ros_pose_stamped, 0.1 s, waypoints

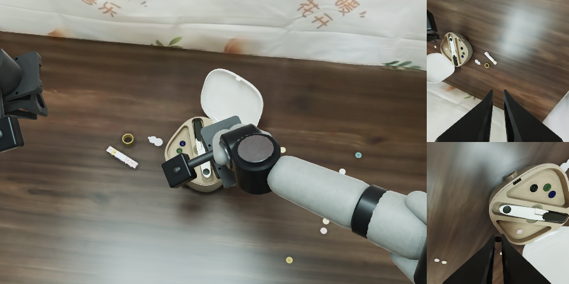R 462 49 72, 12 5 -99, 86 49 12, 9. L 449 334 232, 1 -29 -96, -28 92 -28, 14. Camera 21 21 1118, 42 5 -91, 12 -99 0
right_pose: {position: {x: 0.4618, y: 0.0492, z: 0.0722}, orientation: {x: 0.502, y: 0.863, z: 0.049, w: 0.039}}
right_gripper: {position: 0.0091}
left_pose: {position: {x: 0.4489, y: 0.3342, z: 0.2319}, orientation: {x: 0.139, y: -0.979, z: 0.147, w: 0.016}}
left_gripper: {position: 0.0144}

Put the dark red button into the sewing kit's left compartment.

right_pose: {position: {x: 0.4843, y: 0.1123, z: 0.0722}, orientation: {x: 0.496, y: 0.866, z: 0.053, w: 0.033}}
right_gripper: {position: 0.0062}
left_pose: {position: {x: 0.4496, y: 0.3350, z: 0.2316}, orientation: {x: 0.139, y: -0.979, z: 0.146, w: 0.016}}
left_gripper: {position: 0.0150}
